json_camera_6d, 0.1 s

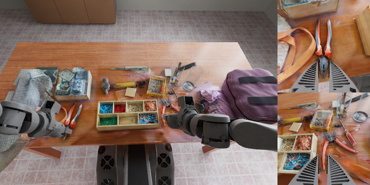R 139 115 732, -20 5 98, 98 5 20, 25. L -350 187 716, -1 36 93, 99 14 -4, 34. Camera 742, 3 -52 -85
{"right": {"position": [0.139, 0.115, 0.732], "rotation": [0.035, -0.998, 0.059, 0.978, 0.046, 0.202], "gripper": 0.025}, "left": {"position": [-0.350, 0.187, 0.716], "rotation": [0.148, -0.923, 0.355, 0.989, 0.141, -0.043], "gripper": 0.034}}

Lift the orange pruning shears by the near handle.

{"right": {"position": [0.138, 0.123, 0.741], "rotation": [0.028, -0.998, 0.063, 0.982, 0.039, 0.187], "gripper": 0.025}, "left": {"position": [-0.350, 0.187, 0.716], "rotation": [0.148, -0.923, 0.356, 0.989, 0.142, -0.043], "gripper": 0.035}}
